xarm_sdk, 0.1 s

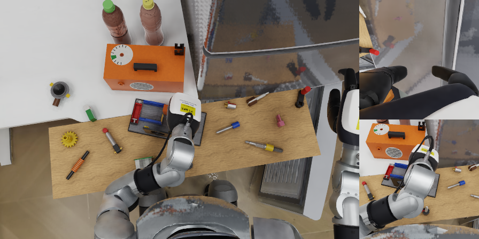R 318 -361 281, 80 -5 -60, 60 0 80, 40, tips -19 94 191, -20 148 198, -18 100 111, -38 101 107, -57 106 101. L 280 -8 67, -6 -7 -100, 98 -20 -5, 28, tips 10 100 190, 12 143 195, 12 102 112, 31 108 109, 49 113 101. Camera 117 22 891, 21 -1 -98, -5 -100 0
right.set_servo_cartesian([317.5, -361.4, 281.0, 126.9, 1.8, 88.0])
right.set_gripper_position(330)
right.move_thumb(-18.6, 94.4, 190.7)
right.move_index(-19.5, 148.4, 197.9)
right.move_middle(-18.2, 100.4, 110.7)
right.move_ring(-37.6, 101.2, 107.5)
right.move_little(-56.7, 105.6, 101.3)
left.set_servo_cartesian([279.8, -7.7, 67.2, -177.3, 4.4, 78.9])
left.set_gripper_position(228)
left.move_thumb(9.9, 99.8, 190.0)
left.move_index(11.7, 143.5, 195.2)
left.move_middle(12.3, 102.3, 112.3)
left.move_ring(31.4, 108.0, 109.2)
left.move_little(49.5, 113.3, 101.2)

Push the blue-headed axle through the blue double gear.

right.set_servo_cartesian([317.5, -361.2, 281.0, 126.9, 1.8, 88.0])
right.set_gripper_position(325)
right.move_thumb(-18.5, 94.2, 190.8)
right.move_index(-19.5, 148.7, 198.0)
right.move_middle(-18.3, 100.3, 110.8)
right.move_little(-56.8, 105.6, 101.4)
left.set_servo_cartesian([278.1, -6.8, 56.3, -176.8, 4.5, 79.2])
left.set_gripper_position(0)
left.move_thumb(10.0, 99.0, 190.4)
left.move_index(11.7, 143.2, 195.1)
